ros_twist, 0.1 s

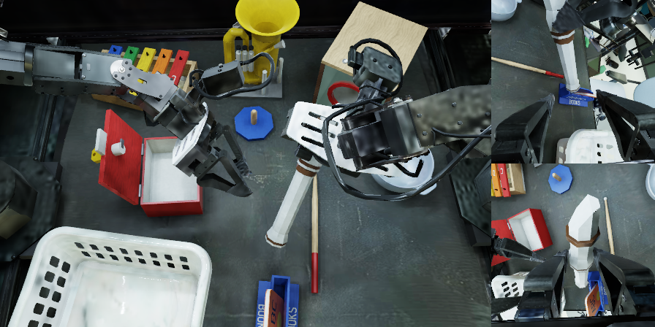R -14 -79 238, 39 21 -90, -24 -92 -32, 31. L -42 19 216, -42 -74 -53, -79 2 61, 55. Camera -296 21 770, 45 -1 -89, -2 -100 -1

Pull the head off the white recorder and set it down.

right_twist: {linear: {x: 0.000, y: 0.000, z: 0.000}, angular: {x: 0.00, y: 0.00, z: 0.00}}
right_gripper: {position: 0.000}
left_twist: {linear: {x: 0.026, y: -0.064, z: -0.034}, angular: {x: -0.02, y: 0.11, z: 0.26}}
left_gripper: {position: 0.056}
